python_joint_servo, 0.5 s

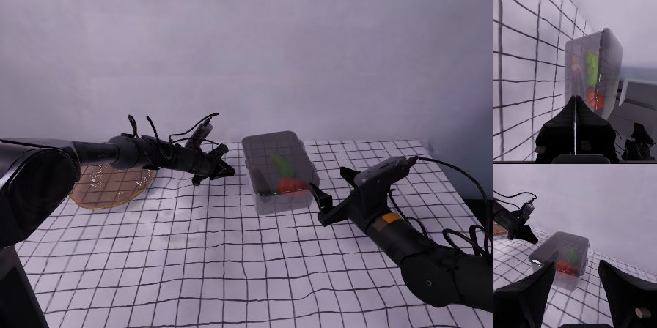R joints 32 74 -14 20 -44 -24, 305 -149 180, 90 35 -25, 40 -90 19, 71. L joints -9 117 -68 -79 42 33, 419 73 88, 30 -71 -64, 14 -63 76, 0. Camera 7 17 549, 69 2 -72, 0 -100 -2
right.servo_j([0.562, 1.300, -0.252, 0.346, -0.763, -0.417])
right.gripper.move(0.071)
left.servo_j([-0.160, 2.040, -1.195, -1.373, 0.735, 0.567])
left.gripper.move(0.000)

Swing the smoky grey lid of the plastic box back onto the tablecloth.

right.servo_j([0.552, 1.261, -0.258, 0.353, -0.717, -0.432])
right.gripper.move(0.070)
left.servo_j([-0.230, 2.150, -1.256, -1.594, 0.723, 0.714])
